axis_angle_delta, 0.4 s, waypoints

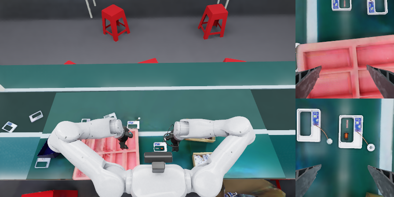R 298 -119 96, -1 17 -99, 100 0 -1, 81. L 309 189 112, 0 -25 -97, -100 1 0, 82. Camera -143 29 1316, 56 1 -83, 0 -100 -2

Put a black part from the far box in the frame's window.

right position: 0.3 -2.7 1.7; rotation: 0.25 -0.80 -0.55 0.9; gripper: 8.2
left position: 0.0 0.0 0.0; rotation: -0.08 -0.06 0.99 0.1; gripper: 8.2
